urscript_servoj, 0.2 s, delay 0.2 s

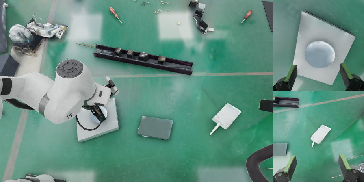R joints -4 -63 -6 -161 -4 126 -5, 347 -397 393, 46 -2 -89, -1 -100 2, 90. L joints -20 -7 -6 -158 0 151 22, 351 176 107, 0 1 -100, -70 -71 0, 91. Camera 120 -39 851, 43 6 -90, 15 -99 0
servoj([-0.0613, -1.0960, -0.1084, -2.8072, -0.0645, 2.1958, -0.0786]) # right
rq_move(2) # right
servoj([-0.3416, -0.1274, -0.1006, -2.7593, -0.0080, 2.6335, 0.3790]) # left
rq_move(0) # left

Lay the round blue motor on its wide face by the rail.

servoj([-0.3444, -0.1202, -0.0998, -2.7542, -0.0149, 2.6359, 0.3850]) # left
